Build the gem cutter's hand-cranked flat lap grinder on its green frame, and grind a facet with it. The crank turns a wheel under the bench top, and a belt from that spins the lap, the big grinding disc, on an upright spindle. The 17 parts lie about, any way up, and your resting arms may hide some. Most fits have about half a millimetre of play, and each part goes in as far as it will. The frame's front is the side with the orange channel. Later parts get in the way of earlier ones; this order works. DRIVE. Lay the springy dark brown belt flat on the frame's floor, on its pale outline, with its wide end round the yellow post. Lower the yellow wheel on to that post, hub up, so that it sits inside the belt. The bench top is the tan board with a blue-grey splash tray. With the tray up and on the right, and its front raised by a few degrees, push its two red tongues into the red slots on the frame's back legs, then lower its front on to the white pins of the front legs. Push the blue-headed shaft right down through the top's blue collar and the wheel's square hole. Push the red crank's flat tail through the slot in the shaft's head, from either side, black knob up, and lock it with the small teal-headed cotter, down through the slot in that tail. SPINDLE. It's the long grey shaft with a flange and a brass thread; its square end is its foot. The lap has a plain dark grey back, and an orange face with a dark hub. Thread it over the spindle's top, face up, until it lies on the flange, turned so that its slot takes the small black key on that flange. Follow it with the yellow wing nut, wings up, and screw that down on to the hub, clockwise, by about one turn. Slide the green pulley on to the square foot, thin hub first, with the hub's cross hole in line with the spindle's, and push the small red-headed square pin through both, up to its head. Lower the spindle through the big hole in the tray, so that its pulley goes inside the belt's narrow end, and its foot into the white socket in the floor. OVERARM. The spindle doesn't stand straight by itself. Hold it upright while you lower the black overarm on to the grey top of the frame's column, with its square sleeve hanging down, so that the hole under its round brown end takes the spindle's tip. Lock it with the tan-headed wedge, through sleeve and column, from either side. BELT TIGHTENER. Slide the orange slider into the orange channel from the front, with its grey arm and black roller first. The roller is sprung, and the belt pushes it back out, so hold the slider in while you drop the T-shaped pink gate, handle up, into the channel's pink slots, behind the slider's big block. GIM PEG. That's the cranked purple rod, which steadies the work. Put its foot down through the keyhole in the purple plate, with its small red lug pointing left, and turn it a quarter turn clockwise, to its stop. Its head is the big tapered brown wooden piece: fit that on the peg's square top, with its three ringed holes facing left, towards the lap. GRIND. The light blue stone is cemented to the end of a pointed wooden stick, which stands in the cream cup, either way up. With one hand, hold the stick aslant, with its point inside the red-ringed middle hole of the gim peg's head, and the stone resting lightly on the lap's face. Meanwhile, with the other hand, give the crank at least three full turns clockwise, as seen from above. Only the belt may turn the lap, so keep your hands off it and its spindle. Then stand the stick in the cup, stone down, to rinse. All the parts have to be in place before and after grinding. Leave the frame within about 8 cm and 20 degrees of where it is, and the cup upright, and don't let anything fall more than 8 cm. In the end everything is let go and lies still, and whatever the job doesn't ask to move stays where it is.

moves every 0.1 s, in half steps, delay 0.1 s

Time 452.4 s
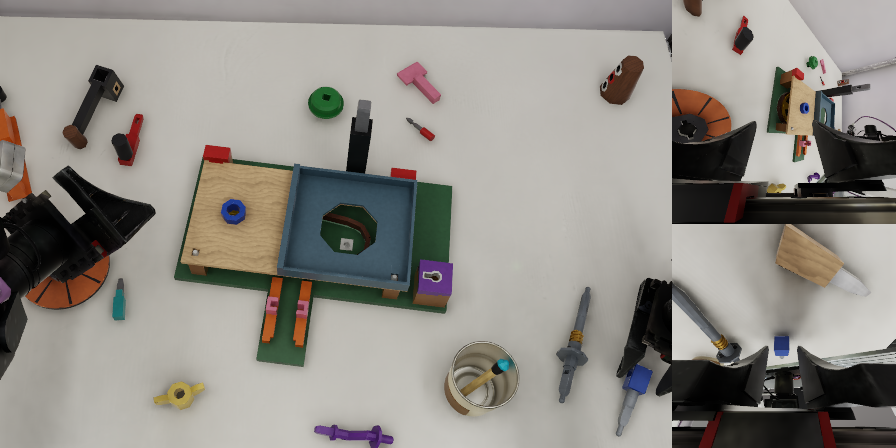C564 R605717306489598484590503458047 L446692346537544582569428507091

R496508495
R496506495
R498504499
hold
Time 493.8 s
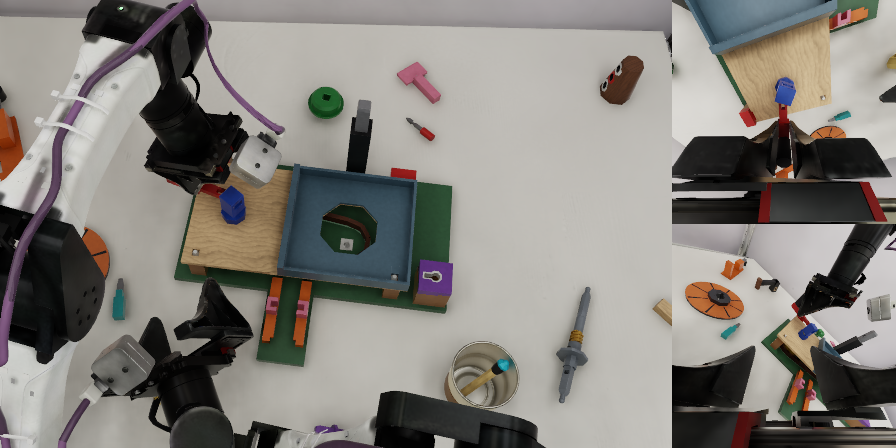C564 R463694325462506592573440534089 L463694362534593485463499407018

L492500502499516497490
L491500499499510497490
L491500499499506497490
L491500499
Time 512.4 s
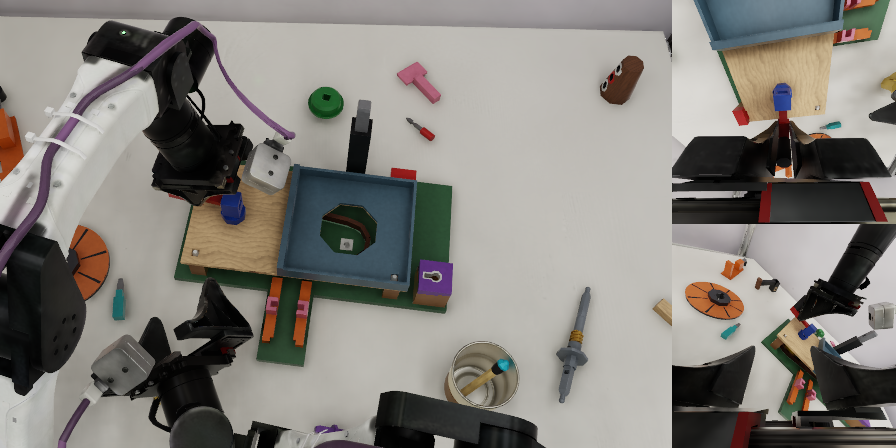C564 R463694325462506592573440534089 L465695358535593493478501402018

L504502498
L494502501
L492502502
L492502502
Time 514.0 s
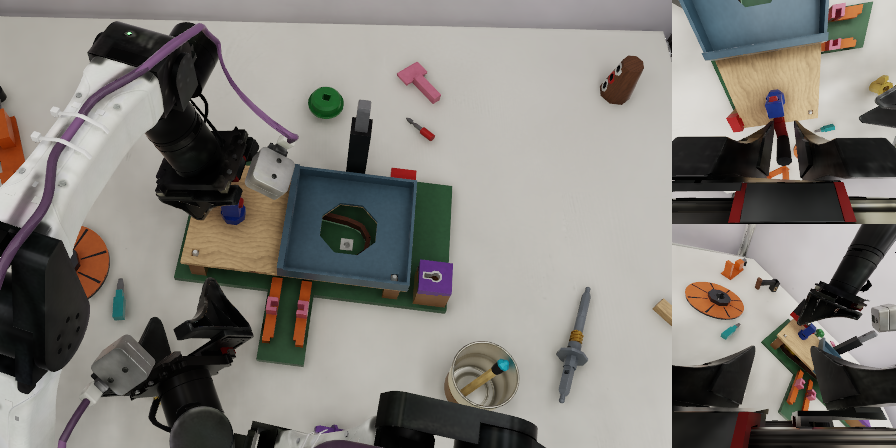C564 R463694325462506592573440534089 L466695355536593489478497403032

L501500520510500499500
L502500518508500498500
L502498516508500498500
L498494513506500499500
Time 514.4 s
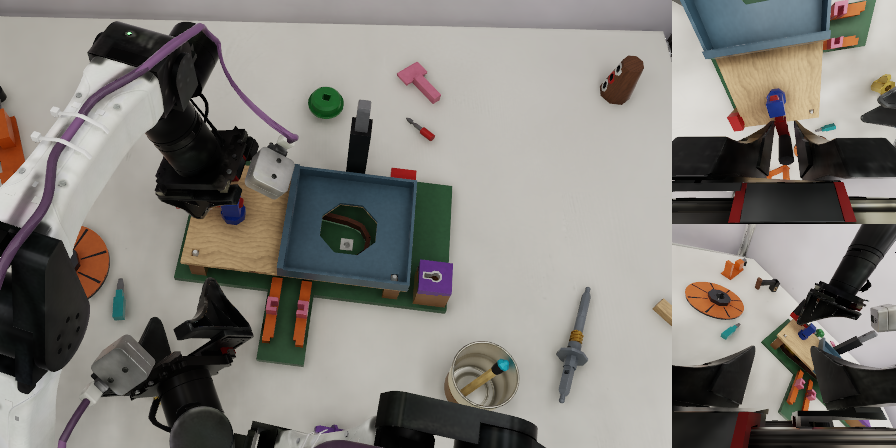C564 R463694325462506592573440534089 L466695356535593490478498403032

L499494509
L497494505
L499494504
L499494504
L499494504
L499494504
L499494504
L499496502
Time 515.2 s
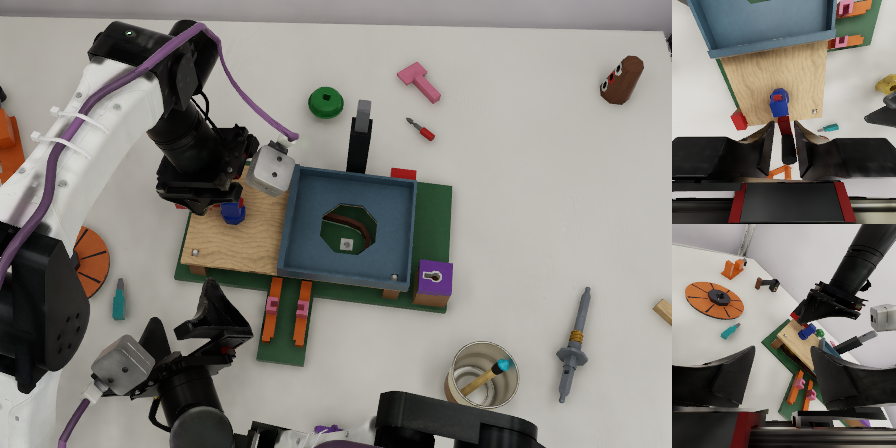C564 R463694325462506592573440534089 L466695357535593491478499403032

hold
hold
hold
L487500501
L478500504499504502500
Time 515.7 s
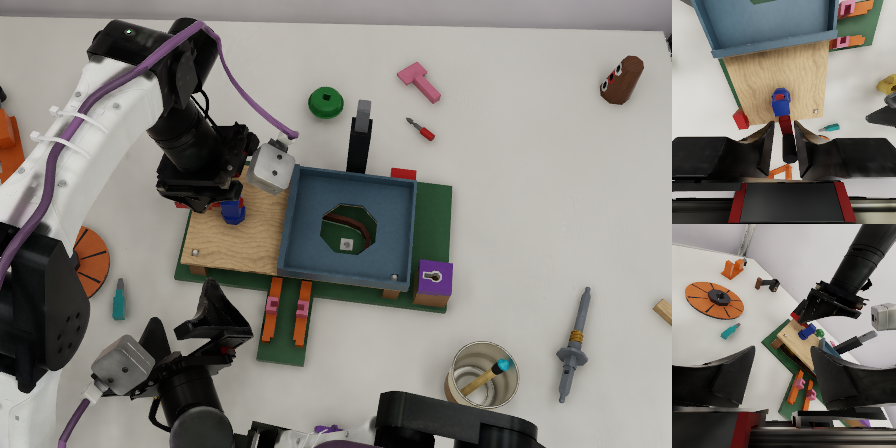C564 R463694325462506592573440534089 L466695357536593492478500402032

L474500507499506502500
L479500503499506502500
L484502499498506503500
L484502494
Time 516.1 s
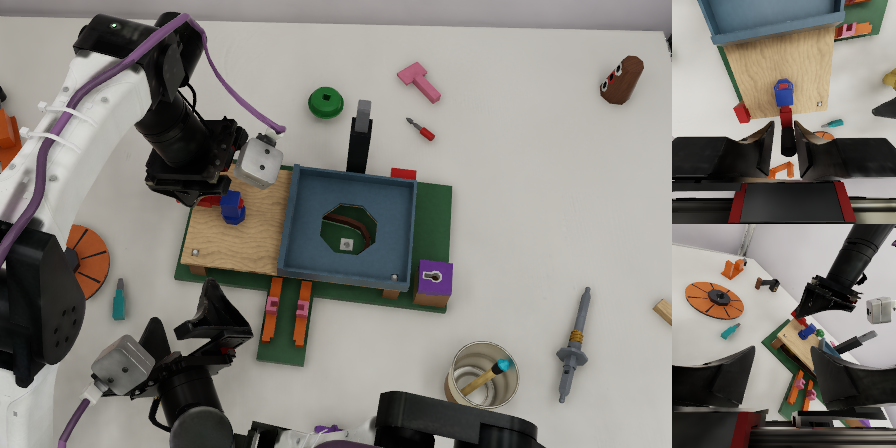C564 R463694325462506592573440534089 L463695359535593492477501403032

L483502496
L478502497
L477500499
L485500497
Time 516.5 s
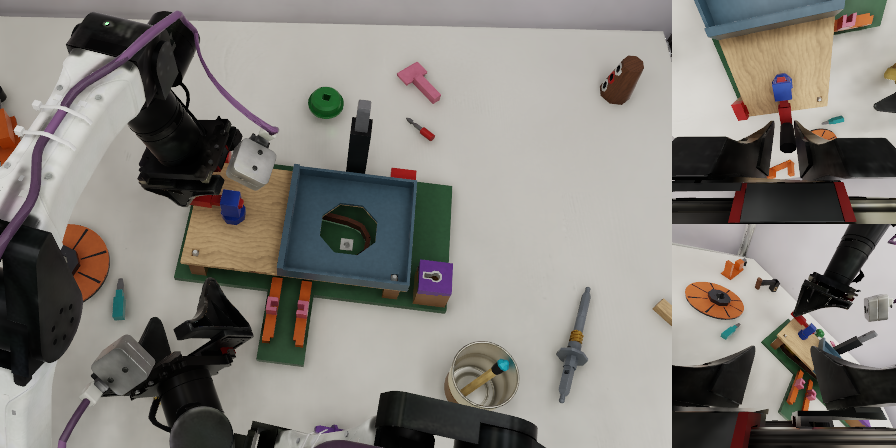C564 R463694325462506592573440534089 L460695359535593492476501403032

L493500496
L499502494
L500502493
L500502493
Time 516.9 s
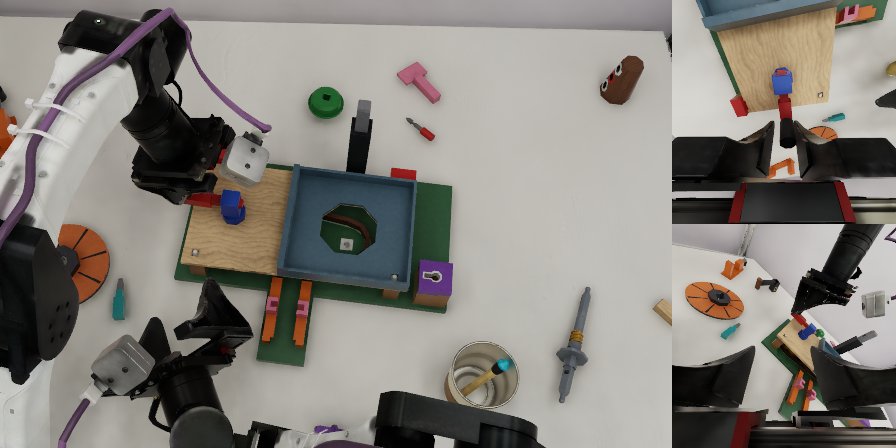C564 R463694325462506592573440534089 L459694360535593492476501403032

L499502494
L501500496
hold
hold
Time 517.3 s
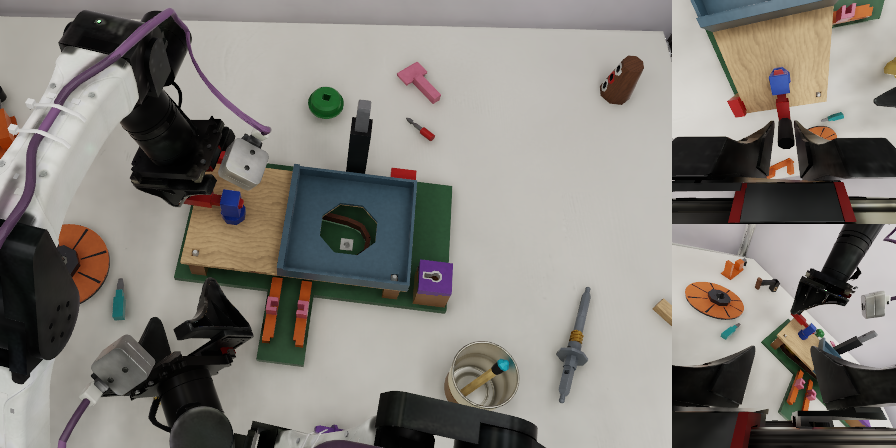C564 R463694325462506592573440534089 L459695359534594491475499403032

hold
hold
L502500501501500498468
L500500500501500498468
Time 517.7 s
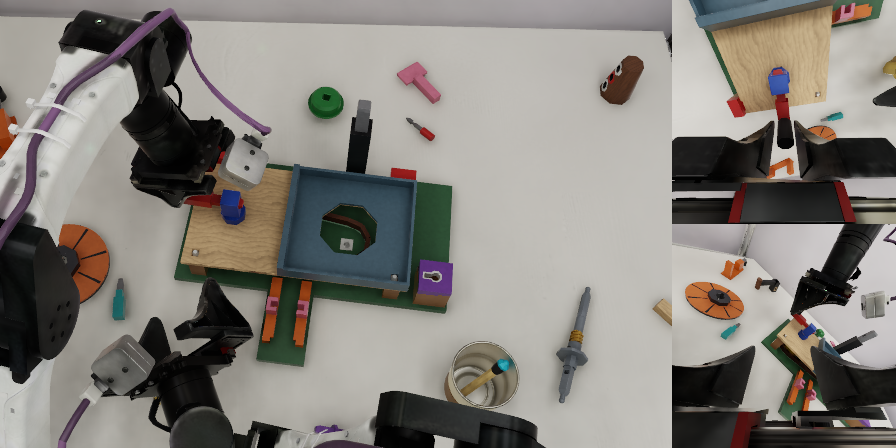C564 R463694325462506592573440534089 L459695359534594491475499403027

L500500500501500498479
L502500501501500498482
L503500499500500500482
L502500501500500500482
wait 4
L506500499
L511500498
L511500498
L514500497
L519500496
L525500495
L529500493
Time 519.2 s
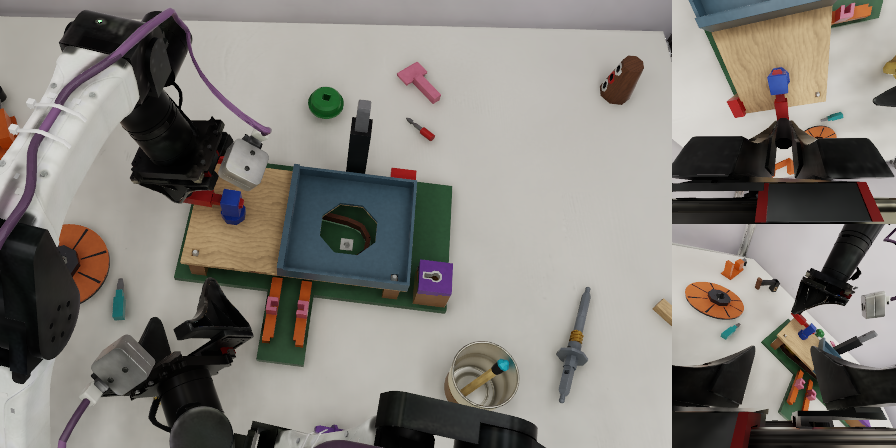C564 R463694325462506592573440534089 L459695359534594491475499403019

L529502493
L500500500500500500490
hold
hold
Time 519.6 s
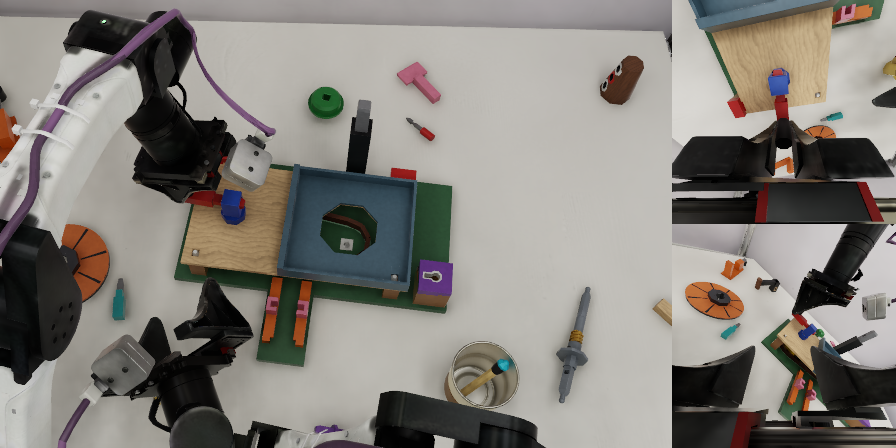C564 R463694325462506592573440534089 L459694359533594491475499403019

hold
L507500500
L513500499
L518500498
L521500497
L525500495
L531500494
L528500494
L525500495
L518500498
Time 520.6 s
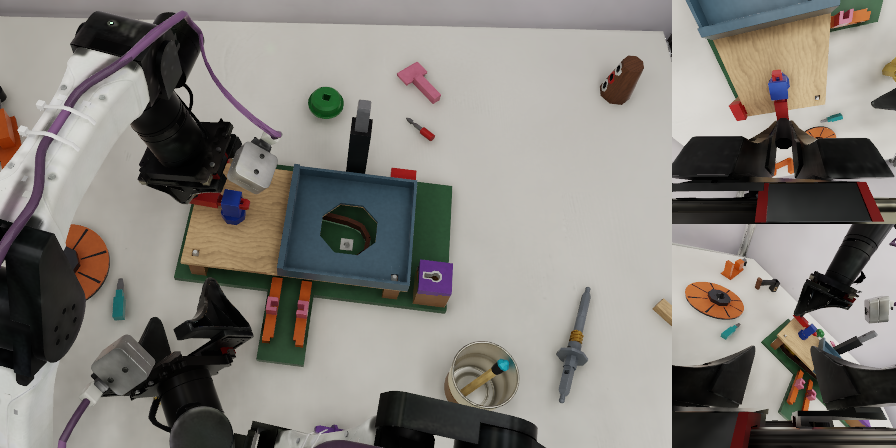C564 R463694325462506592573440534089 L461694358532594491474499403019

L516500498
L514500497
L513500499
L511500498
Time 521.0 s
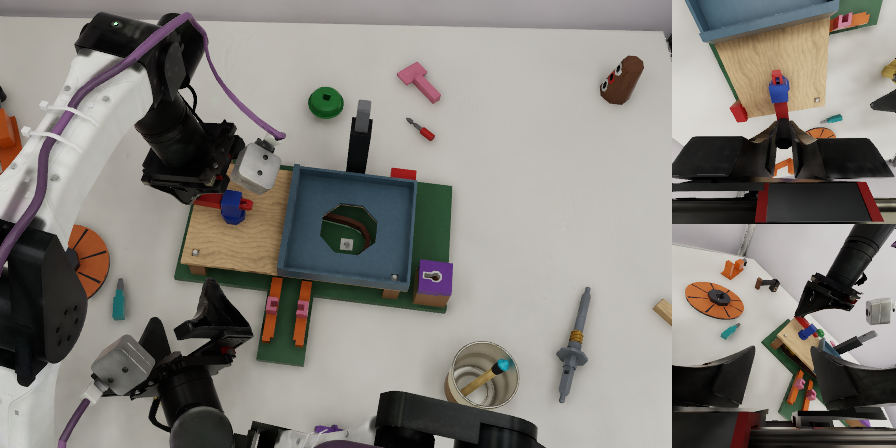C564 R463694325462506592573440534089 L462694358532594491474499403019

L510500499
L507500500
L507500500
L507500500
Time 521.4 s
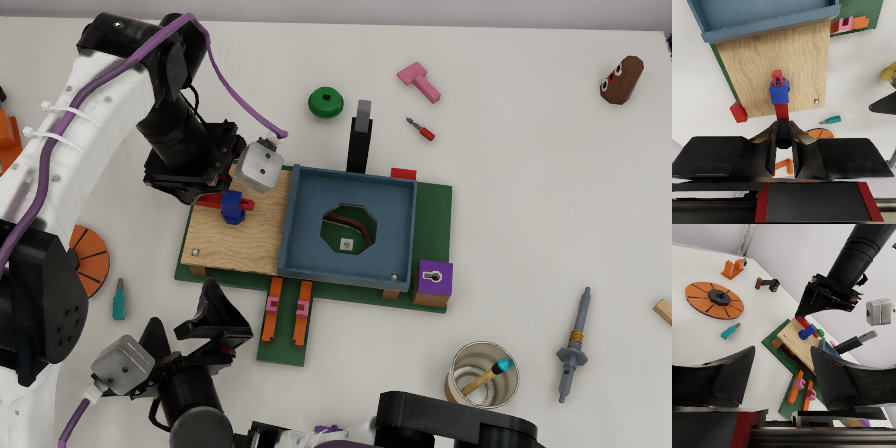C564 R463694325462506592573440534089 L462694358532594491476499403019

L507500500
L507500500
L507500500
L506500502
L506500502
L504500501
L506500499
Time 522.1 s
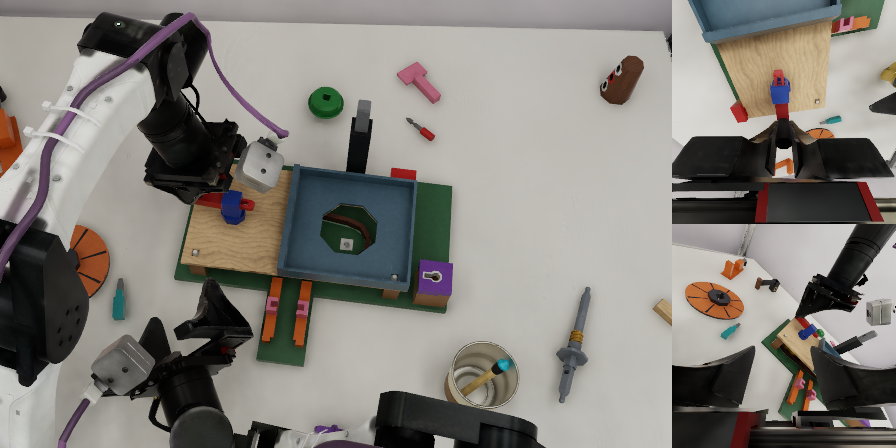C564 R463694325462506592573440534089 L462694358532594491476499403019

L504502498
L506500499
L506502499
L504502498
L504500498500500500520
L504502498500500500520
L504502498500500500519
L487502501
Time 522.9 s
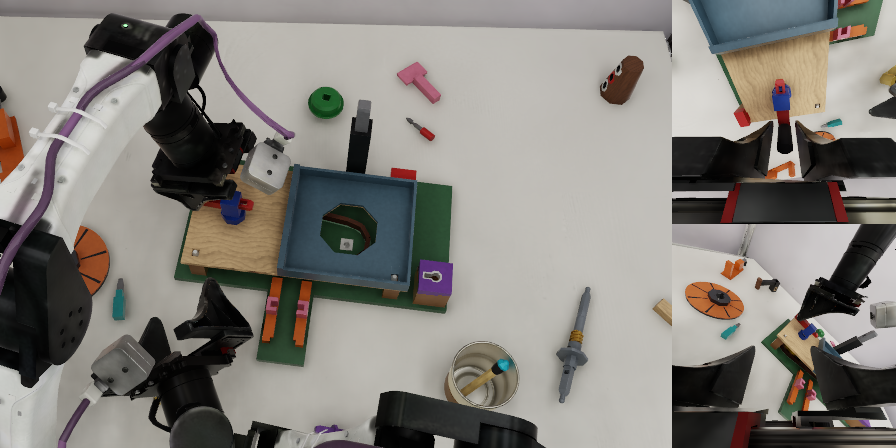C564 R463694325462506592573440534089 L467694358535593491473501404038

L469504503498494506500
L466504504498494506500
L469504503498494506500
L476500501498496506500
